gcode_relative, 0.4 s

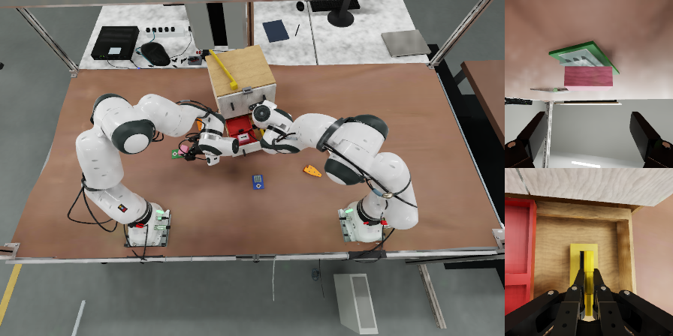R 477 -60 96, 45 -7 -89, 25 -95 20, 11. L 355 366 76, 27 82 -50, -95 31 0, 88. Camera -274 -8 1192, 41 1 -91, -1 -100 -2

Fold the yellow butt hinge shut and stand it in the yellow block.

T1 G91 G1 X0.0 Y0.2 Z-7.4 A0.0 B0.0 C0.0 S0.0
T2 G91 G1 X-0.4 Y0.4 Z0.8 A0.1 B-0.2 C0.1 S88.0
